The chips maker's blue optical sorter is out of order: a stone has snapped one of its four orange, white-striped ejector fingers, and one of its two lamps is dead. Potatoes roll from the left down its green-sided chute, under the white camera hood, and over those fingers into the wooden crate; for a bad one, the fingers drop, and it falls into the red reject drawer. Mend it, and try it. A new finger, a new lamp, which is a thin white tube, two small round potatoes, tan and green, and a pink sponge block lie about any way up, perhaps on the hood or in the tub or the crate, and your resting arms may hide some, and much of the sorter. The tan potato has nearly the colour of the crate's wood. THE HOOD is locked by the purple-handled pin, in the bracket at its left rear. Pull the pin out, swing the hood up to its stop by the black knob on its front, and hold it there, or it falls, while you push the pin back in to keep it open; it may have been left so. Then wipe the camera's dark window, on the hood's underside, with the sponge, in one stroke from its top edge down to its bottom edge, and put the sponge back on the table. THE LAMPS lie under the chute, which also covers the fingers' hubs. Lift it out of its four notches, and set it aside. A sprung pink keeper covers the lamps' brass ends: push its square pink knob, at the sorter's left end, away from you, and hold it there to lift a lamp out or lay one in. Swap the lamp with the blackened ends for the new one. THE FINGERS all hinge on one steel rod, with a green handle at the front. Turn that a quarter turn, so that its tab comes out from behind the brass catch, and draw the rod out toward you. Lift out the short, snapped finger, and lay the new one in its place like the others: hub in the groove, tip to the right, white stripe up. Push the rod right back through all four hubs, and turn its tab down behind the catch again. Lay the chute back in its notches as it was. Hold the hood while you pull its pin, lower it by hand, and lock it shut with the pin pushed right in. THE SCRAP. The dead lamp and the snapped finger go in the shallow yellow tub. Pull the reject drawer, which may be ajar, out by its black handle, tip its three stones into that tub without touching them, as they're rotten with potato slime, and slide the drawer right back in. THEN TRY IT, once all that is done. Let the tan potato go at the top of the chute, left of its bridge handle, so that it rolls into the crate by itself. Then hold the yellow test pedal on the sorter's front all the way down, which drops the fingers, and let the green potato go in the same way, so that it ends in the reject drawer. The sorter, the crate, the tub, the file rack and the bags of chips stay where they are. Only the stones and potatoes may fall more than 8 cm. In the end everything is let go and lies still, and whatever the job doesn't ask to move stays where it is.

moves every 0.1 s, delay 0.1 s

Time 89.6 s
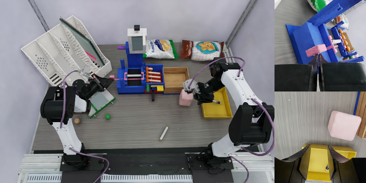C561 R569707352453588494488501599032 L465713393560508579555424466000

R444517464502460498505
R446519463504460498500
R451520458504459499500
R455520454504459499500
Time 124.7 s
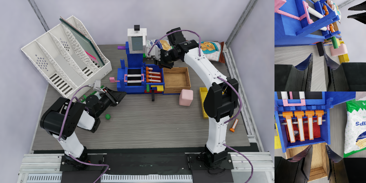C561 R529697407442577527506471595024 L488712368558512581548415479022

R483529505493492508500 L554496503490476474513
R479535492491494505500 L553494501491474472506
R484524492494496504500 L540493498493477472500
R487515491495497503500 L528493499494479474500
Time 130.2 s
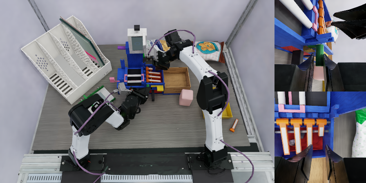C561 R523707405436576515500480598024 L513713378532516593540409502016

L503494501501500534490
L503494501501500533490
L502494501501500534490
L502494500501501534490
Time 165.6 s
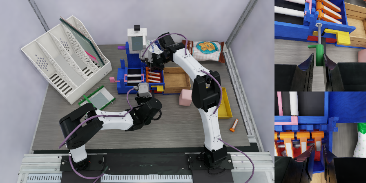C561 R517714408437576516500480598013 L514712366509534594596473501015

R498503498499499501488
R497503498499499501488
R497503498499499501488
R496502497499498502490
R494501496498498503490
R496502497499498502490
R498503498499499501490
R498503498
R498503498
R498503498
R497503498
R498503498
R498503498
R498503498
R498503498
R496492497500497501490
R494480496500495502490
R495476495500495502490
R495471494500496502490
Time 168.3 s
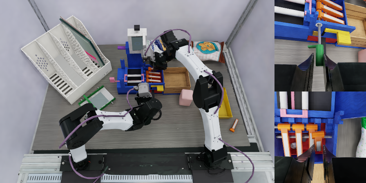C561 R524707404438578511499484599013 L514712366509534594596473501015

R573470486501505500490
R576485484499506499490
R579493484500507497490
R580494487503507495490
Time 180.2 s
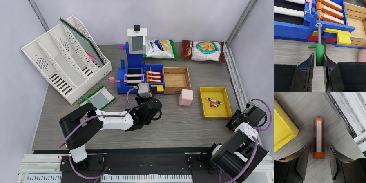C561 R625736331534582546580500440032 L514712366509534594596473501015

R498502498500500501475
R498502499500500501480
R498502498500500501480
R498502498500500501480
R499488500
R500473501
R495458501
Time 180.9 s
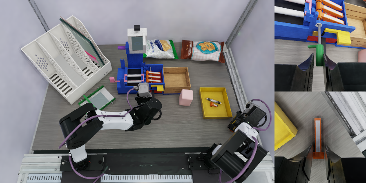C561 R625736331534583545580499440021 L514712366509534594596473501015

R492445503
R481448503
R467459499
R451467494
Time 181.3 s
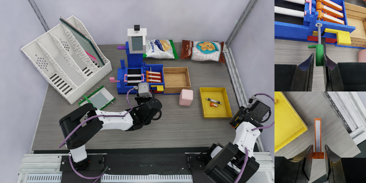C561 R621723332534581547581500442021 L514712366509534594596473501015

R444467492498503501490
R445459495498507501490
R451455497498512501490
R474450512496524503490
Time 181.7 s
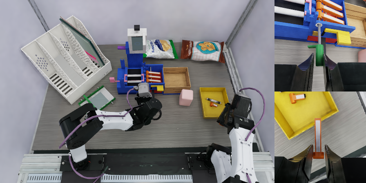C561 R602714333528582549586501449021 L514712366509534594596473501015

R495448526495533504490
R511452542495539504490
R513456553497538502490
R511465558498535501490
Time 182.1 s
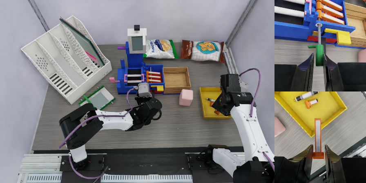C561 R596701344533588535572500431021 L514712366509534594596473501015

R510468561500534500490
R509480563500533499490
R508490562500532498490
R508502560500531496490
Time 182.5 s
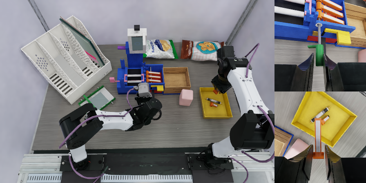C561 R598696366540589521548499412021 L514712366509534594596473501015

R507509559500530495490
R507518555500529493490
R508524553500529492490
R508531545500528490490
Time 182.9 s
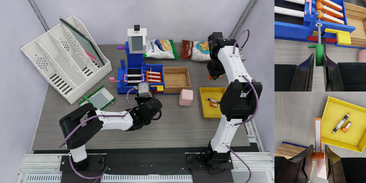C561 R598703388545589508523497403021 L514712366509534594596473501015

R508536540501527489490
R508541532501526489490
R508543527502524488490
R509545516502518490490
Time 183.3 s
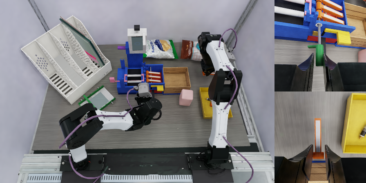C561 R599720404550586497498497400021 L514712366509534594596473501015

R509546505500513491490
R508532497500507493490
R508521501502504494490
R507510502502502495490
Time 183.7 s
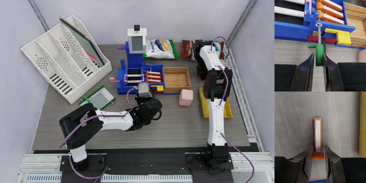C561 R599737406554584489485496401021 L514712366509534594596473501015

R506502503502501496490
R506501501502501498490
R507500501502502498490
R507500501
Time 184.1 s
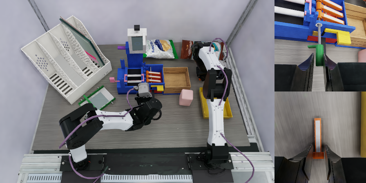C561 R599737406555583489485497401021 L514712366509534594596473501015

R507500501
R507500501
R506500501
R506500501
R506500501
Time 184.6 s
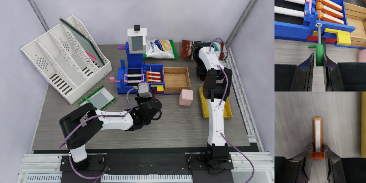C561 R599737406555583489484498401021 L514712366509534594596473501015

R505500501
R505500501
R505500501
R505500500
R505500500500500499518
R505500500500500499518
R505500500500500499517
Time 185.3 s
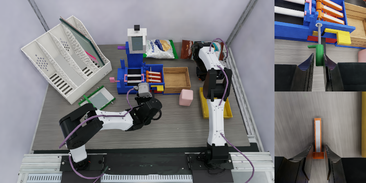C561 R599737407555583490484498401029 L514712366509534594596473501015

R504500500
R503500500
R503500500
R503500500
R501486500500500498500
R499472500
R492464499496494502500
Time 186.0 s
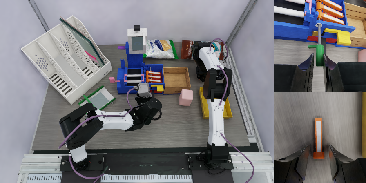C561 R599736407555583490484499401038 L514712366509534594596473501015

R487458494491489507500
R490477487485482511500
R494499480480476514500
R498509477479473515500
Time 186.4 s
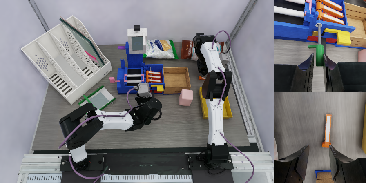C561 R598727411552585495492499400038 L514712366509534594596473501015

R499505482482471516500
R501490490488470517500
R499479494490468518500
R497474490490464519500
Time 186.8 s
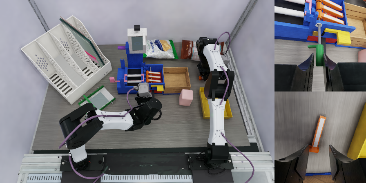C561 R599734405543590490517481403038 L514712366509534594596473501015

R497469489491461520500
R499465490493457521500
R501461490494455522500
R503460491497453521500
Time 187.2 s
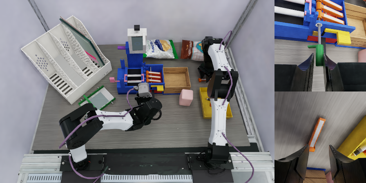C561 R599733402529595490551476418038 L514712366509534594596473501015

R504460492499452521500
R504459494502451521500
R504458495504449520500
R505464497506448520500
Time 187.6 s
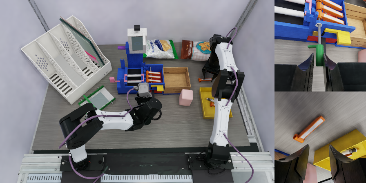C561 R602728400514599494583485446038 L514712366509534594596473501015

R505469498507446520500
R504485498506448521500
R502498497504450521500
R500503499505455520500
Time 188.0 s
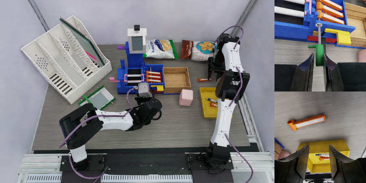C561 R607726398497600498600503493038 L514712366509534594596473501015

R498506500505459519500
R496509501506462518500
R496510501506465517500
R496507503508466517500
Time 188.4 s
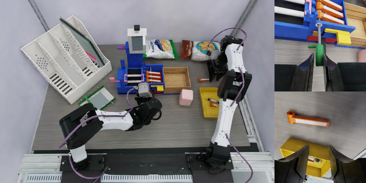C561 R608729398485599498596515524038 L514712366509534594596473501015

R496508504509467517500
R499499515515467515500
R501487527522467513500
R502478535527466512500
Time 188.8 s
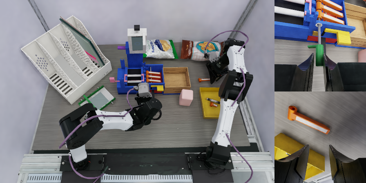C561 R610733400475597499583522551038 L514712366509534594596473501015

R502473539530466511500
R501473537530465510500
R499477533529464509500
R493475518526460511500
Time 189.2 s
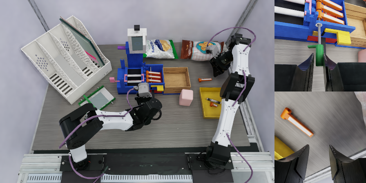C561 R614728411469594516563508577038 L514712366509534594596473501015

R487470504524456513500
R478471486517459516500
R471474474510464519500
R466487474504475517500
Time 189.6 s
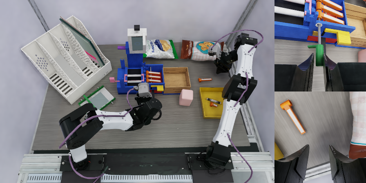C561 R615725412456588519532496595038 L514712366509534594596473501015

R464490481501485514500
R473480494505492510500
R479471505508496507500
R484472507508497505500
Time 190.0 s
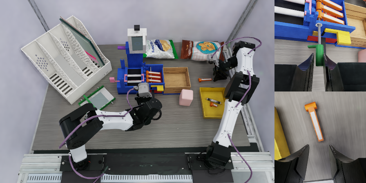C561 R610732404445584506519506598038 L514712366509534594596473501015

R486477505506498505500
R487477504506498504500
R487476504505498505500
R487474504506498505500
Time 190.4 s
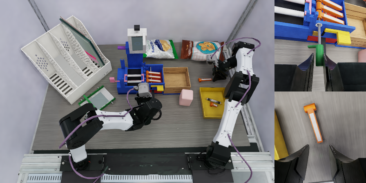C561 R610733405445583506519505598038 L514712366509534594596473501015

R487472505506498504500
R487473504506498504500
R487473504506498504500
R487473504506498505500
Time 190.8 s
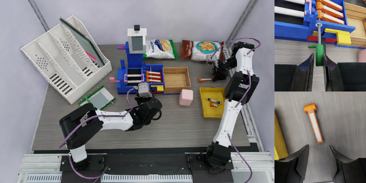C561 R610733405445583506519505598038 L514712366509534594596473501015

R487472504506498505500
R487471504506498504500
R487471504506498504500
R487471504506498504500
R487471504506498504500
R487471504506498505500
R488473504505498504500
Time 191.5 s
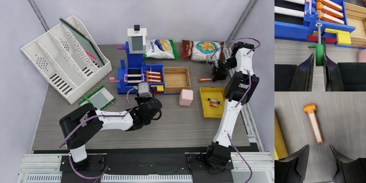C561 R609732405445583507518504598038 L514712366509534594596473501015

R490478502503499504500
R493485500502499503500
R494489499501500503500
R494491499501500503500
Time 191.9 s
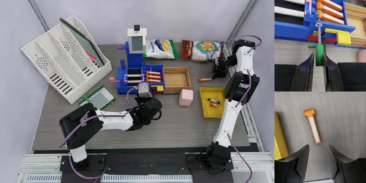C561 R608728406444583509517501599038 L514712366509534594596473501015

R494491499501500503500
R494491499501500503500
R494491499501500503500
R494491499501500503500
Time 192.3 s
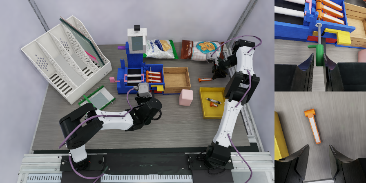C561 R608728406444582509517501599038 L514712366509534594596473501015

R495492499
R496494499
R496495499
R496496499
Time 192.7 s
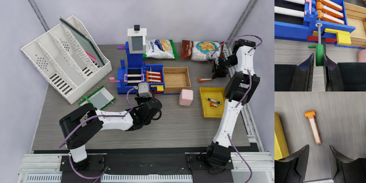C561 R607727406443582509517501599038 L514712366509534594596473501015

R496496499
R493498498502492496500
R489500496503484490500
R486506496503479485500
R488511497503477481500
R494517499503481482500
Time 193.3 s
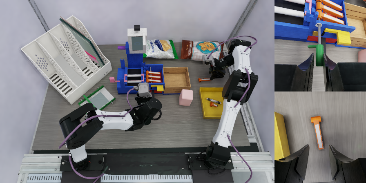C561 R601728404449586501501499600038 L514712366509534594596473501015

R501521500502485485500
R507522502502491489500
R508521505503495492500
R508516504502498494500
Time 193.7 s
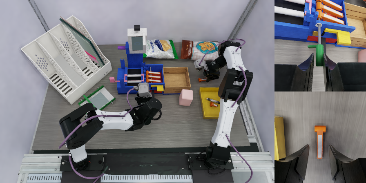C561 R599733403456590496490499599038 L514712366509534594596473501015

R506509503502499495500
R505507503500501497500
R504510500498503498500
R504508499497503498500
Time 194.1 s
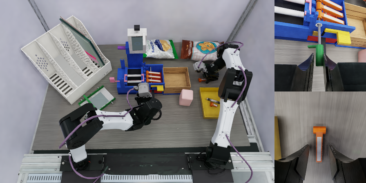C561 R600737404458591497489498599038 L514712366509534594596473501015

R504508499497502498500
R503508499497502498500
R504508499497502498500
R504508499497502498500
R503508499497502498500
R504508499498502498500
R504508499498502498500
R503508499498501498500
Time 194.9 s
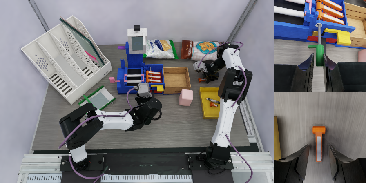C561 R600737404458591497490498599038 L514712366509534594596473501015

R503508498497501498500
R503508497497502498500
R503508497497502498500
R503508497497501498500
R503508497497501498500
R503508497497501498500
R503508497497501498500
R503508497497501498500
R503508497497501498500
R503508497497501499500
R502507497497501499500
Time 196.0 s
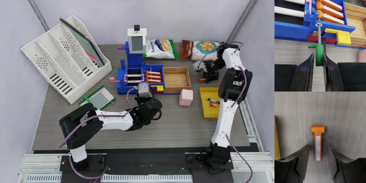C561 R600737404459591498490498600038 L514712366509534594596473501015

R501507497
R501507498
R501507498
R501507498
R501507498
R500510497
R500513496
R500513496
R500513496
R500513496497500500463
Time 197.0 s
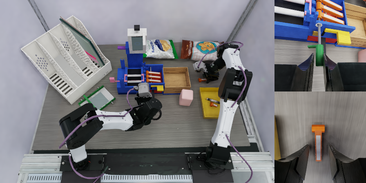C561 R600737404459591498491499600038 L514712366509534594596473501015

R500513496497500500463
R500513498498500500475
R500513497498500500490
R500513497498500500490
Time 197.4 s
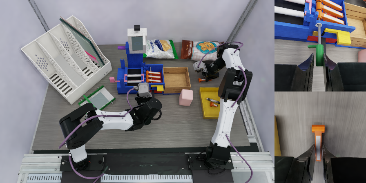C561 R600737404459591497491499600012 L514712366509534594596473501015

R500513497498500500490
R501495499499500500490
R502477500501500499490
R502471500
R502467500
R501466498
R501467496
